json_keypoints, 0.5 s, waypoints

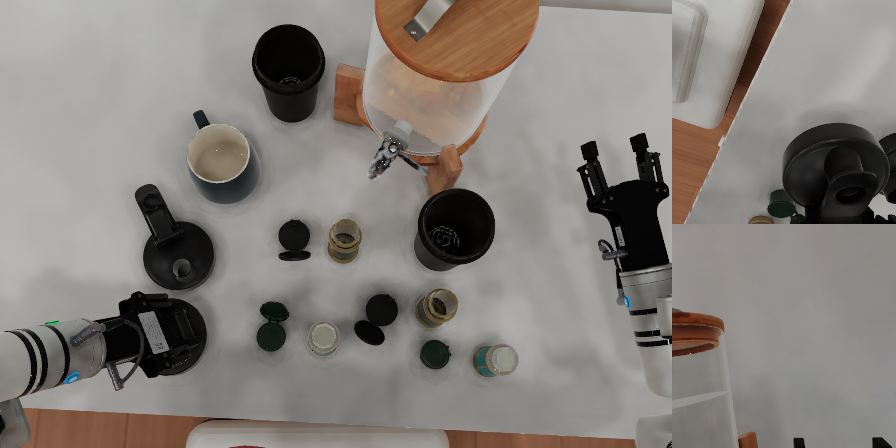R 411 -336 157, 97 19 11, 21 -96 -17, 59. L 223 160 90, 22 -49 -84, 91 42 -1, 38. Camera 154 3 865, 24 -3 -97, -1 -100 3
{"right": {"points": [294.5, -359.1, 143.9, 403.1, -297.8, 164.1, 419.8, -374.1, 150.3]}, "left": {"points": [197.0, 218.6, 191.1, 249.7, 172.0, 89.6, 196.9, 147.6, 90.1]}}

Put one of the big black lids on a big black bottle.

{"left": {"points": [348.0, 134.7, 265.5, 403.9, 100.0, 164.7, 390.8, 84.9, 164.6]}}
